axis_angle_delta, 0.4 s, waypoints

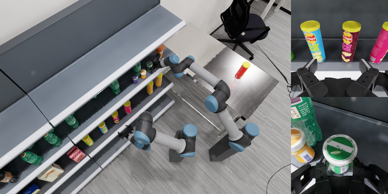R 569 557 546, 24 67 -70, 94 -34 0, 42. L 101 824 220, 63 59 -50, 68 -73 0, 85. Camera -520 608 2080, 46 0 -89, -1 -100 0

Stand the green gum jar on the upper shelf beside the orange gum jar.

right position: -0.1 0.1 -0.3; rotation: -0.45 -0.31 -0.84 0.8; gripper: 0.9
left position: 0.0 0.0 0.0; rotation: 0.37 -0.37 0.85 0.5; gripper: 8.5
